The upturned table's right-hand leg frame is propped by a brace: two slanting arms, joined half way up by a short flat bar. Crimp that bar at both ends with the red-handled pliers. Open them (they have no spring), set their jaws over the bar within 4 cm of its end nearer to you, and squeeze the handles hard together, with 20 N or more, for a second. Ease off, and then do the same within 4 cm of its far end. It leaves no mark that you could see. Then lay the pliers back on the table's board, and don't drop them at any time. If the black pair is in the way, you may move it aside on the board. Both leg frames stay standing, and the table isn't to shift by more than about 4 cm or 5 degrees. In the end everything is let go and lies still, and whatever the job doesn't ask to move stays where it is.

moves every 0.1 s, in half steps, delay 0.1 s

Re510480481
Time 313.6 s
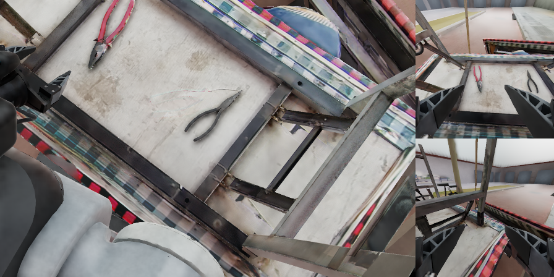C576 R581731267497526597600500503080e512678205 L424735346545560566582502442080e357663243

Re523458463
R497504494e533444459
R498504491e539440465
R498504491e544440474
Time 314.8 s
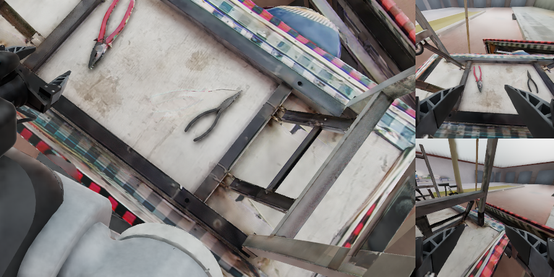C576 R580731268496526597600500504080e525660197 L424735346545560566582502442080e357663243

hold
hold
hold
hold
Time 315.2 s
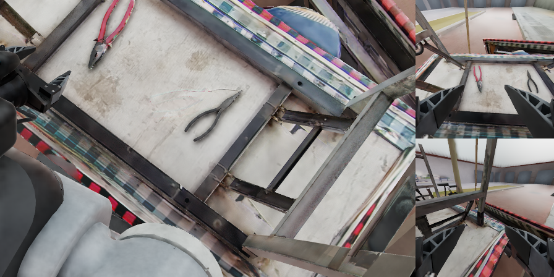C576 R581731267497526597600500503080e525659197 L424735346545560566582502442080e356663244

L506514513504516507476
L511528528506530513476
L511534539509536516486
L511534539509536516500
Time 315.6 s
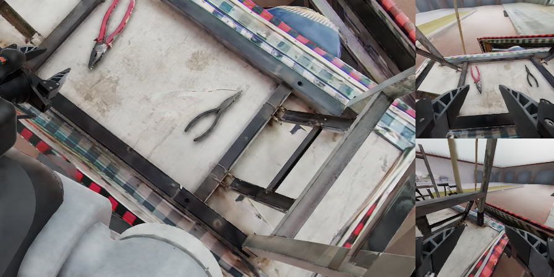C576 R581731267497526597600500503080e525659197 L425738349551562560573507432057e353666250

L511532536509536516500
L512532535509536516500
L514532533509536516500
L512530532509536516500
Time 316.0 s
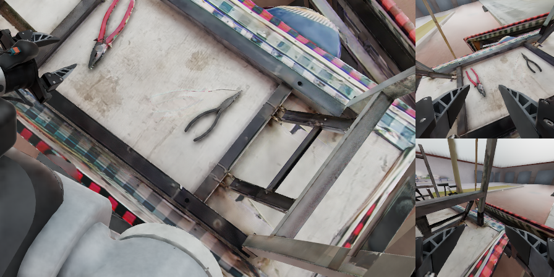C576 R581731267497525597600500503080e525659197 L428745356558565550551519416056e347671266

L512530532511536515500
L511530530511536515500
L510530529509536516500
L510528529509538516500
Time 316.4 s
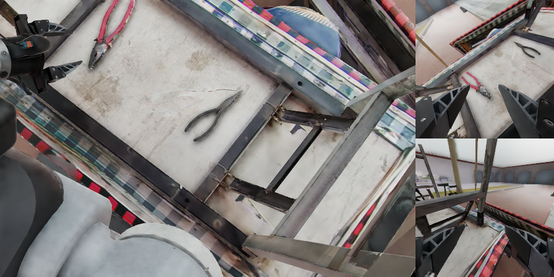C576 R581731267497525597600500503080e525659197 L430751361562568539525530408056e344673281

L510528529509538516500
L510528529509536516500
L510526526509536516500
L510526526509536516500
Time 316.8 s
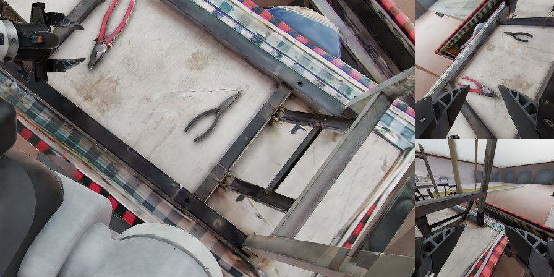C576 R581731267497525597600500503080e525659197 L432757366563573526496536407056e345674295

L507524526509536516500
L507524526509534516500
L509524525509534516500
L509522522508536515500
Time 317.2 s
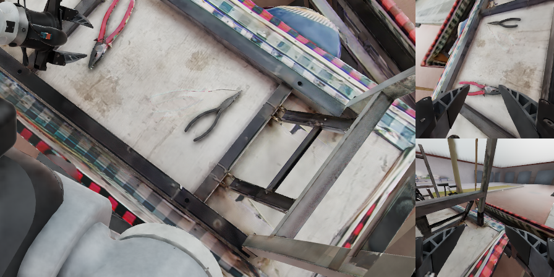C576 R581731267497525597600500503080e525659197 L433762370559579515468540414056e349675306

L507520523508536515500
L507522523509536516500
L509520519509536516500
L508520517508536515500
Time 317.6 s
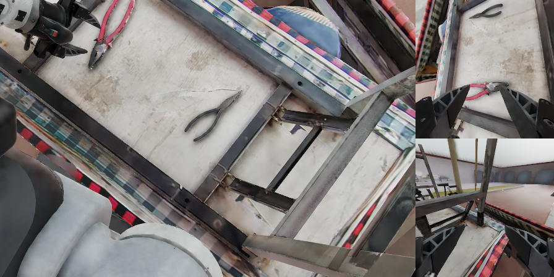C576 R581731267497525597600500503080e525659197 L434767373552585505442539428056e355677315

L508520517508534515500
L508520517509534516500
L508518515509536516500
L505516514508536515500
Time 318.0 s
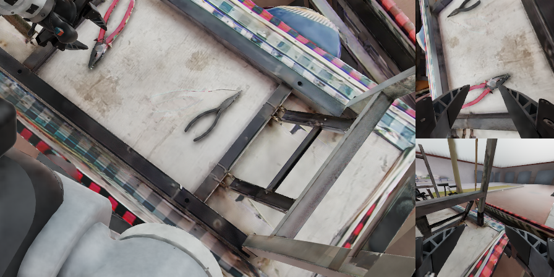C576 R581731267497525597600500503080e525659197 L435771376542591498422535448056e362678323

L505516514508536515500
L505516514509536516500
L507516510509536516500
L505514509508536515500
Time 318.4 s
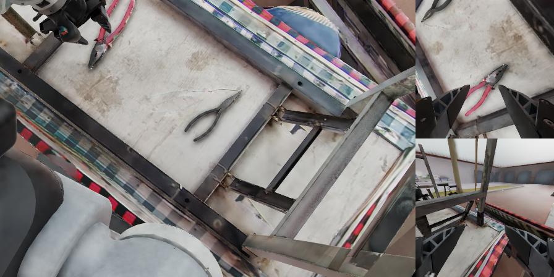C576 R581731267497525597600500503080e525659197 L436775379531595494408528473056e369678329

L504514507508536515500
L504514510509534516500
L504514507509536516500
L504512504508534515500
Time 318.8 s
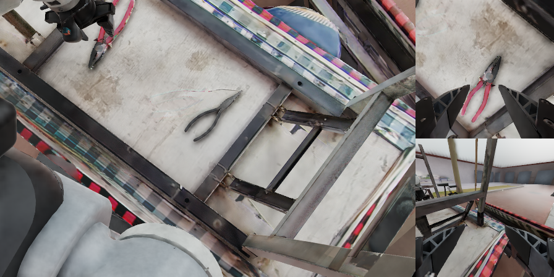C576 R581731267497525597600500503080e525659197 L436778380518598493402518500056e376677333

L503506503504520510500
L503506503504520510500
L498508504506528513500
L503506500505522509500e513486521
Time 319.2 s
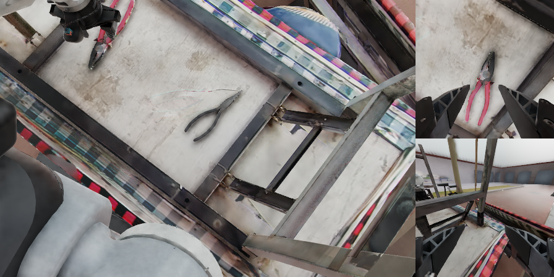C576 R581731267497525597600500503080e525659197 L436780381508600495402509518056e380677335

L501508501505524509500e514484522
L494510505508534515500
L499506501504522510500
L504500499500506503500
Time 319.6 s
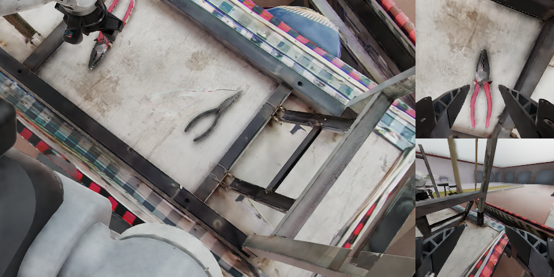C576 R581731267497525597600500503080e525659197 L436781381500600498407501537056e384675338

hold
hold
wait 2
L501504501
L503508503
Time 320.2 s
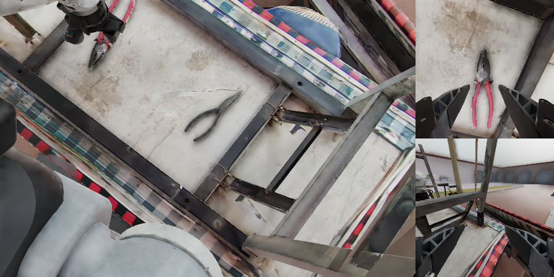C576 R581731267497525597600500503080e525659197 L436781381499600498407500538056e385675339

L503510503
L503510503
L503510503501502499500
L503510503e509488513
